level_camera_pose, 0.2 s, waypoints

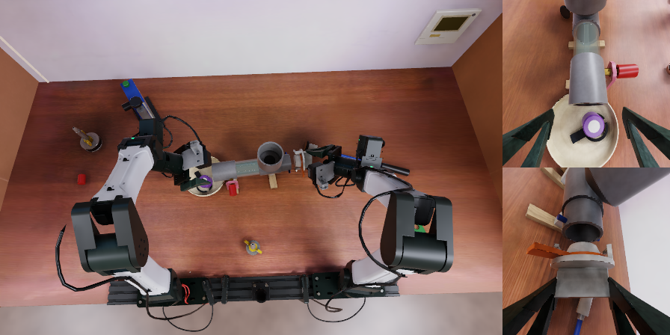R 173 824 336, -76 50 42, -9 -72 68, 54. L -146 794 292, 70 71 9, 14 -1 -99, 84. Camera 903, -1 94 35, 100 1 0
R543706334424550542491428568054 L463698323570571509514499401084

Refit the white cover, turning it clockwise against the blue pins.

R542706334423549541491428568043
